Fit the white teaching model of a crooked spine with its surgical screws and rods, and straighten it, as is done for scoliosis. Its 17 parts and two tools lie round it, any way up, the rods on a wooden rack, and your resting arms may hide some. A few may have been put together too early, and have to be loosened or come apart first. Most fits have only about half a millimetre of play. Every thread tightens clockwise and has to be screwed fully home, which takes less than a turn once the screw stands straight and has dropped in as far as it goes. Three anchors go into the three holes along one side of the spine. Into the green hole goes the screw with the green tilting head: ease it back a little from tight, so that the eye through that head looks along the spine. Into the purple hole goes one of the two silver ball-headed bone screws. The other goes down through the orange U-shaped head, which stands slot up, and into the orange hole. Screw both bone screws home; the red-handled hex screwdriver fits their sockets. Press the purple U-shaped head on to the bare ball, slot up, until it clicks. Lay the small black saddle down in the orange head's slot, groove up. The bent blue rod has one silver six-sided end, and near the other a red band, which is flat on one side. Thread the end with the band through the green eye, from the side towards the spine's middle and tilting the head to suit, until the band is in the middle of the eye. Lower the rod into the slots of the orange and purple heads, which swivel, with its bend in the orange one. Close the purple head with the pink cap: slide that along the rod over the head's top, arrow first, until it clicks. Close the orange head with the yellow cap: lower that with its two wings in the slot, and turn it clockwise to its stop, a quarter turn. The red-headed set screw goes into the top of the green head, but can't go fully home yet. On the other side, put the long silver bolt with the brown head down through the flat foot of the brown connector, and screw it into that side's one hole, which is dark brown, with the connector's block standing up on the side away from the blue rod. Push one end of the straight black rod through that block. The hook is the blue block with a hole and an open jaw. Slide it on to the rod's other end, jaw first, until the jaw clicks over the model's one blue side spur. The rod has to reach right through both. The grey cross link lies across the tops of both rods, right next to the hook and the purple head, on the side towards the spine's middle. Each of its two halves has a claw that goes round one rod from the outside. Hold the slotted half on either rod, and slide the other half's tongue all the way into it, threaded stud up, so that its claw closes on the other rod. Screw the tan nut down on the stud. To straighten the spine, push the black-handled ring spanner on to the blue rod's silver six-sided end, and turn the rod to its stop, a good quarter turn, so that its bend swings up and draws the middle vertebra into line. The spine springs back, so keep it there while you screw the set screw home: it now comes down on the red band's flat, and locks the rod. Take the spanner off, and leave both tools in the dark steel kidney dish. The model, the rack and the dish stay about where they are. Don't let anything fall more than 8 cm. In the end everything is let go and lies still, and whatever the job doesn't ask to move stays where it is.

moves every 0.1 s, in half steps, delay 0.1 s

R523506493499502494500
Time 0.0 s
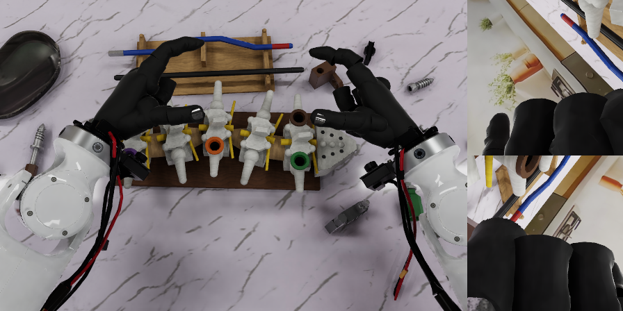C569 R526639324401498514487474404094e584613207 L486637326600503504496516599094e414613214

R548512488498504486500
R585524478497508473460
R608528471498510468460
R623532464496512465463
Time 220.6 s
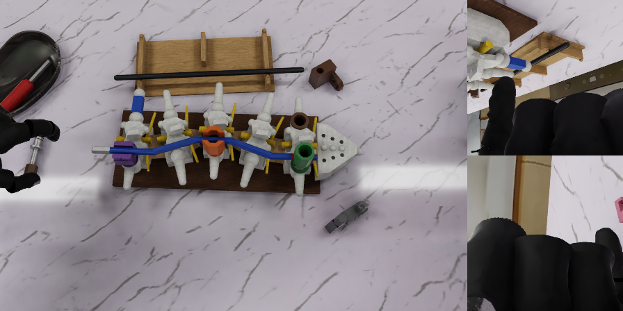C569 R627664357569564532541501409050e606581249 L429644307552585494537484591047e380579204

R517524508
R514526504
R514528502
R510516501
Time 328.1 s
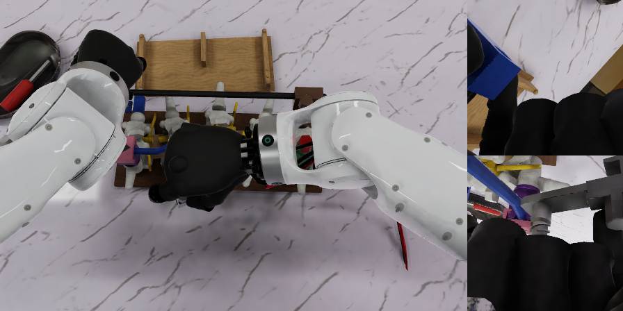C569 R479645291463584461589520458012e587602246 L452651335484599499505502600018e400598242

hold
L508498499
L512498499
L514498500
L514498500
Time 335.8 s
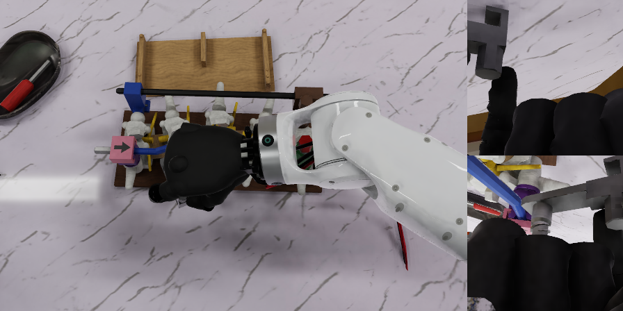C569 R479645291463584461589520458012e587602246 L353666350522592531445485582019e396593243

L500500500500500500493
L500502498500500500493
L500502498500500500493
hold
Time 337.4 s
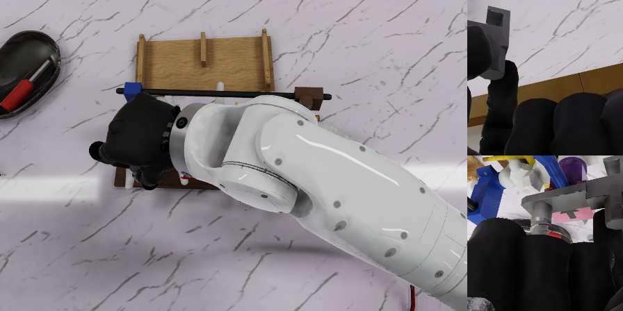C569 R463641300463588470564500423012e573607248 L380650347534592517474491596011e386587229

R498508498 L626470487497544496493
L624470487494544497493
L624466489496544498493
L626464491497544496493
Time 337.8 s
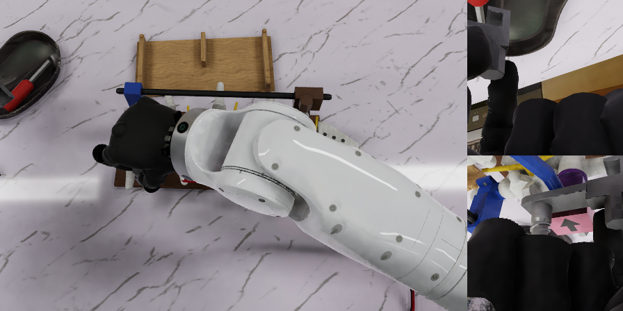C569 R463642300463588469564500423012e573608247 L402646344539592504501495600011e384585228

L626466489497544496493
L628464491497544496493
L626464491497542496493
L628464493497542494493
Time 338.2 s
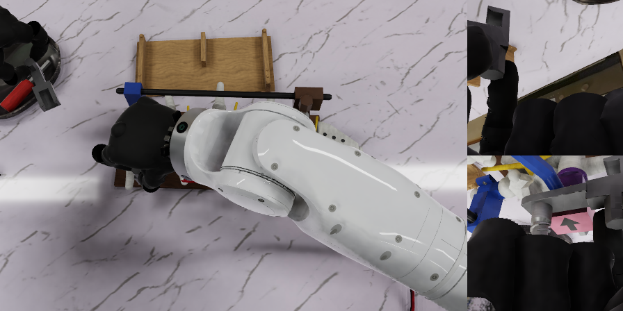C569 R463642300463588470564500423012e573608247 L430639341541590486535499594011e387586235

L628464493497544494493
L625466495497542494493
L622468494497540496493
L601488496498534496493
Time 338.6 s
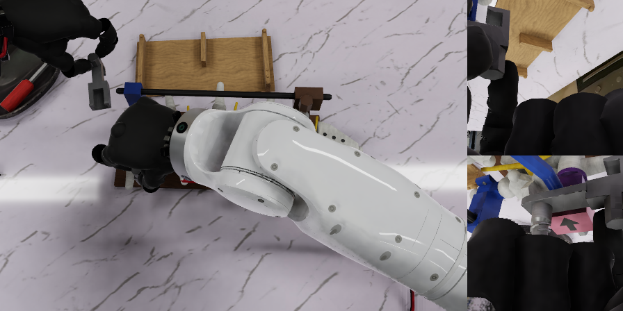C569 R463642300463588469564500423012e573608247 L453634338538588472559500581011e393589244

L585508498498528496493
L551530498498516498493e524496535
L530538500498510498493e513492526
L504542500
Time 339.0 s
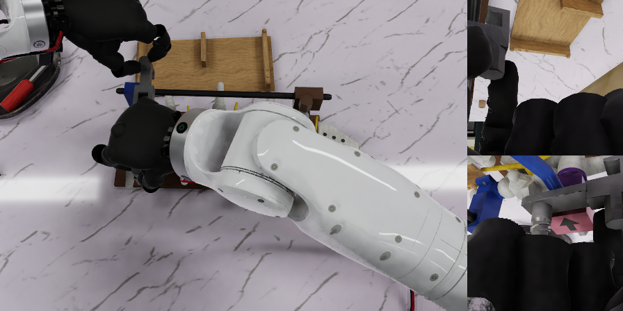C569 R463642300463588469564500423012e573608247 L468638337535587465573499569011e401590252

L500538502
L500520502
L500508500e498494504
Le496492503
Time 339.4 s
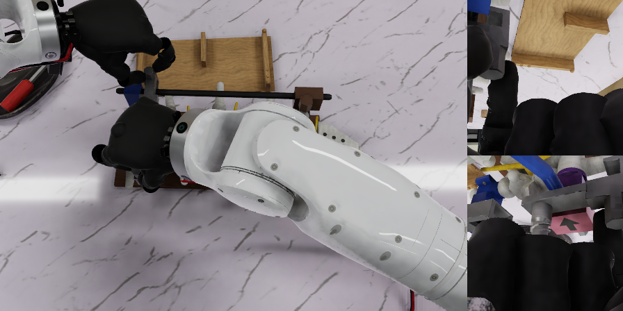C569 R463642300463588469564500423012e573608247 L468643337535587464573500568011e402591254

L498498502
hold
hold
hold
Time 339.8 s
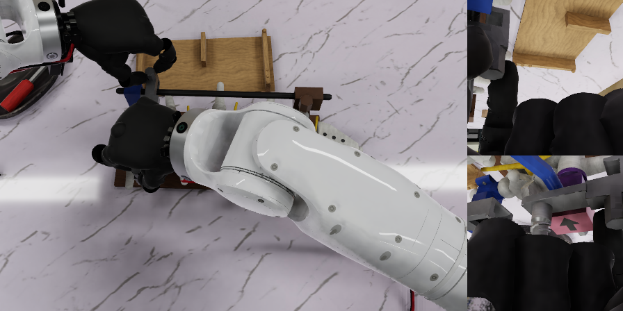C569 R463642300463588469564500423012e573608247 L468643337534587464573500568011e402590254

hold
R502500502 L498500496
R501500506500502500492 L499502490
R501500506 L498504484
R502498504 L500502482
L499502490e484488496
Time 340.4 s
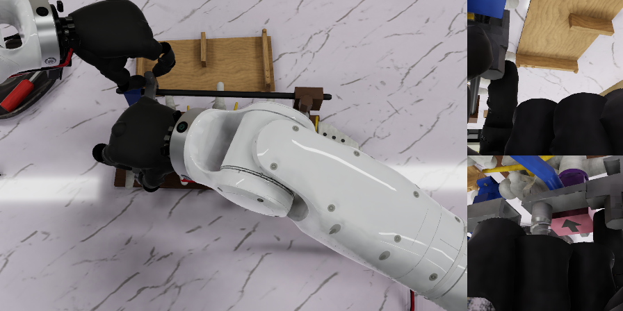C569 R463643300463588470563500422012e572608247 L468643335534587464573500568011e400590253

L500500496e490488501
hold
hold
hold
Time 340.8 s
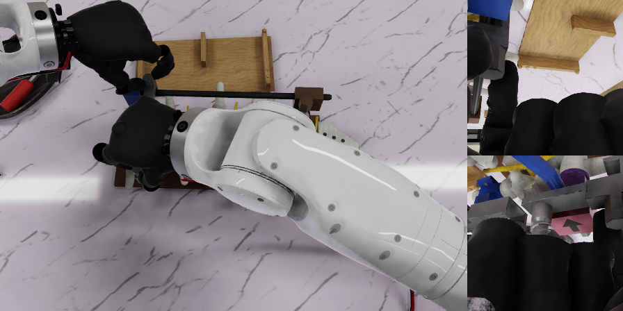C569 R463643300463588470563500422012e572608247 L468643335534587464573500569011e399588252

hold
hold
hold
hold
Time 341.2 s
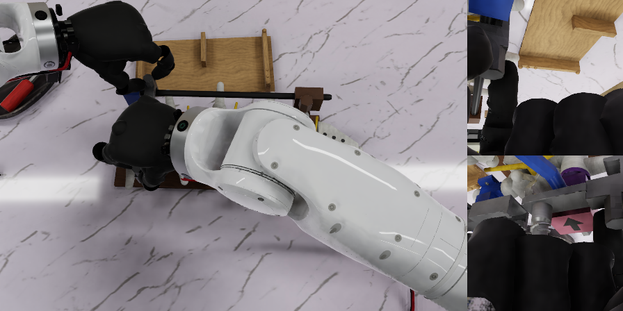C569 R463642300463588470563500422012e573608247 L468643334534587464573500568011e399588252

hold
hold
hold
R500498500 L500502496
L503504492
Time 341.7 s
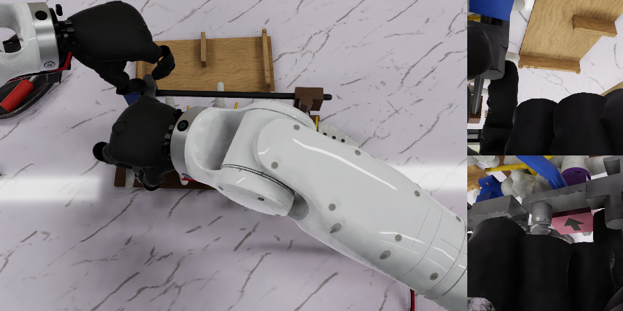C569 R463642300463588470563500422012e573608247 L468643334534587464573500568011e399588252

L503504494
hold
hold
hold
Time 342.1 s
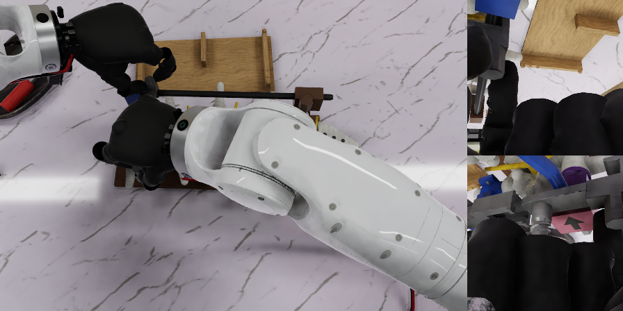C569 R463642300463588470563500422012e573608247 L468643334534587464573499568011e398588252

hold
hold
hold
hold
hold
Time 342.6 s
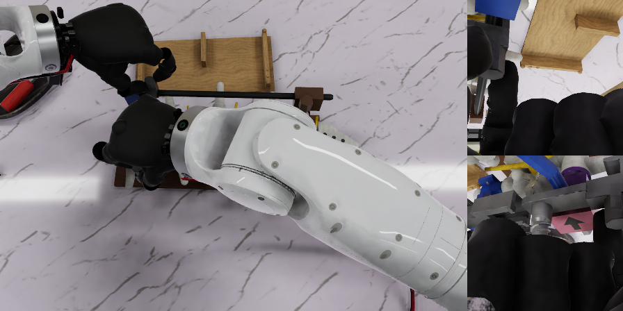C569 R463642300463588470563500422012e573608247 L468643334534587464573499568011e398588252

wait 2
R500500502
R502500504
R501500506
R501500506
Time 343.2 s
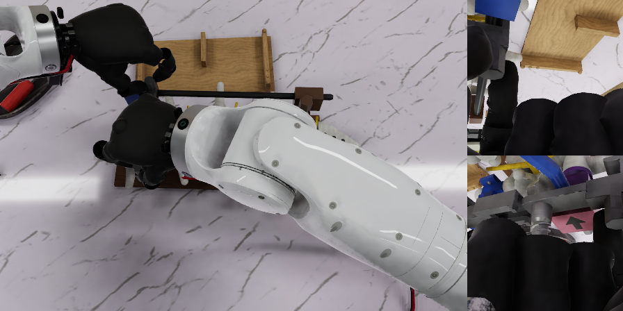C569 R464642301463588470563500422012e573608248 L468643334535587464573499568011e398589252

R499500508
R499500508
R499498508
R499498506
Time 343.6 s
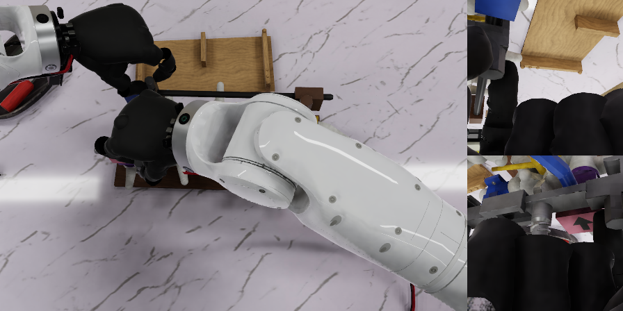C569 R464642302463588470563500422012e572607248 L468643334535587464573499568011e398589252

R499500506
hold
hold
hold
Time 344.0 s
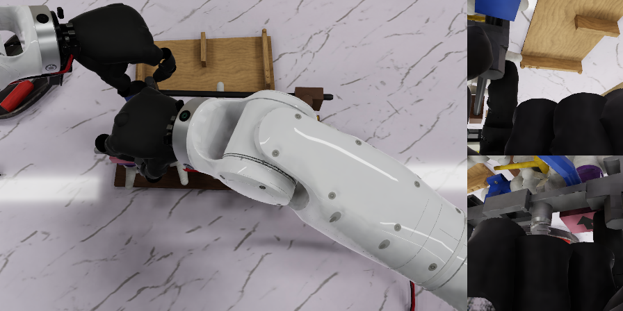C569 R464642303463588470563500422012e572607249 L468643334535587464573499568011e398589252

hold
R497500506
R497500510
R499500512
R500500516
R502500518
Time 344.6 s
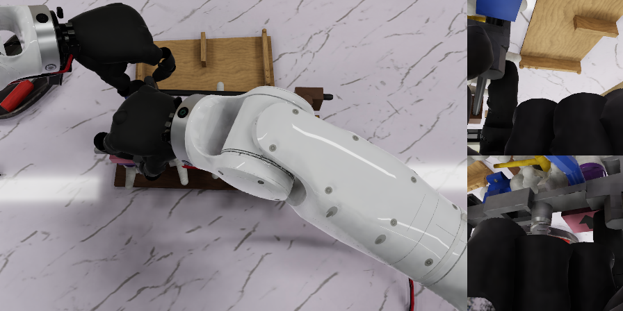C569 R463643304463588469564499423012e571607250 L468643334535587464573499569011e398589252

R503498523
R505498525
R505498527
R507498529 L502500496
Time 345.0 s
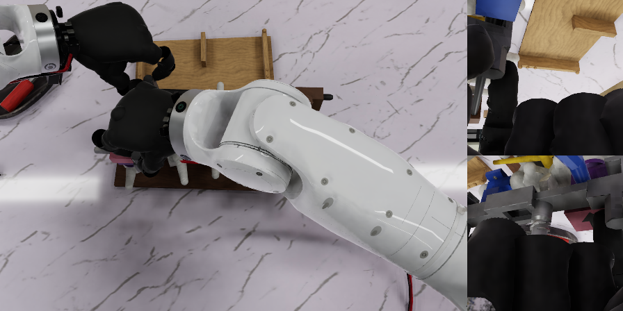C569 R462643305463587468565499424012e570607251 L468643334535587464572499569010e398589252

R510500531502506498492 L503500494
R513500530502506498492 L503500494
R513500528502506498492 L503500494
R513500526502506498492 L503500492
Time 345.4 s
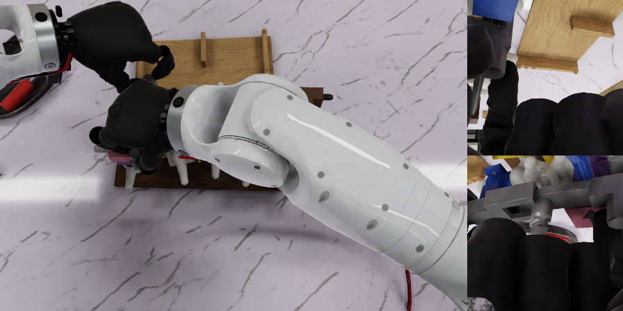C569 R462642306463587467565499424012e569606251 L468643335535587465572499569010e398588252

R515502526502508498492 L503500492
R515502526502508498492 L503500492
R515502526504508498492 L503500492
R515502526504508498492 L503500492
R515502526502508496492 L505502493
R515502524502508496492 L505502493
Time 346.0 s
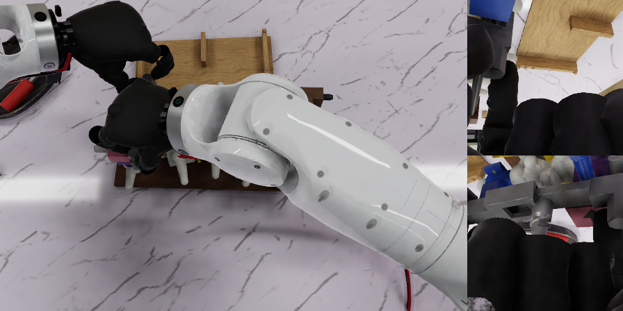C569 R461642306463587467565499424012e569606251 L468643335535587465572499569010e398588252

R515502524502506498492 L505502493
R515502524502506498492 L505502493
R515502524502506498492 L505502493
R515502524502508496492 L505502493
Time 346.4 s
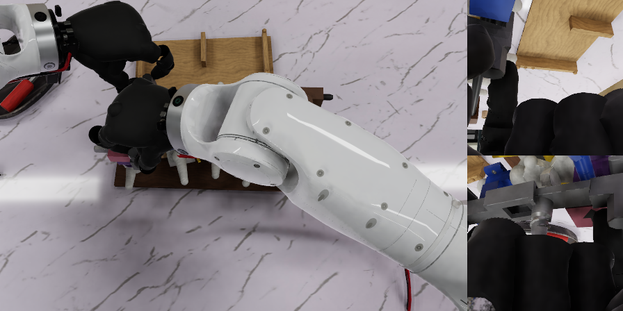C569 R461642306463587467565499424012e569606251 L468643335535587465572499569010e398588252

R515502524502508496492 L505500493
R516502520504506498492 L505500493
R516502516504506498492 L505502493
R515502512502506498492 L503502492
R513502508502506496492 L503502492
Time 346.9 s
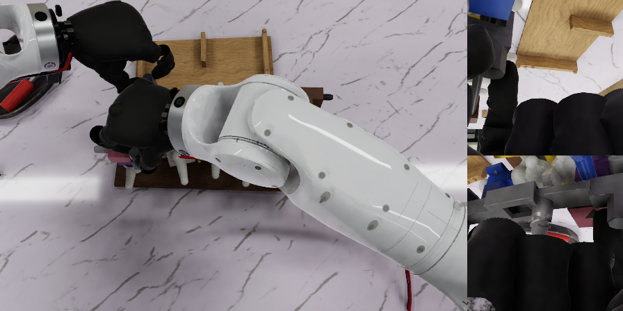C569 R462642306463587468565500424012e570606251 L468643335535587465572499569010e398588252

R513502506502506496492 L501502492
R512502501 L501502492
R510502503 L501502494
R507502505 L500502496
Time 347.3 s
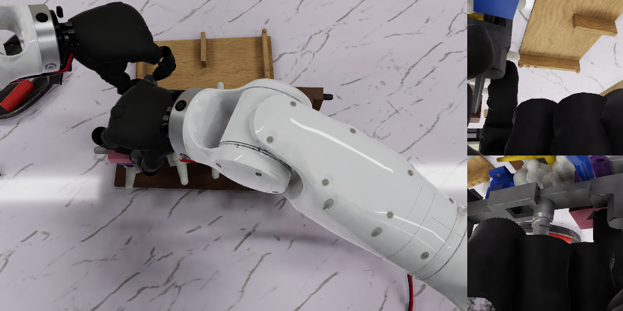C569 R463642305463588469564500423012e570607250 L468643334535587464573499569010e398589252

R507504507
R507504509
R507502509
R507502509
R507502509
R507502509
R507502509
R507502509
R507502509
R507502509
R507502509
R507502505 L500500500500498502494
R508502501502500498492 L500500500498496502494
R508502499 L502500500498494502494
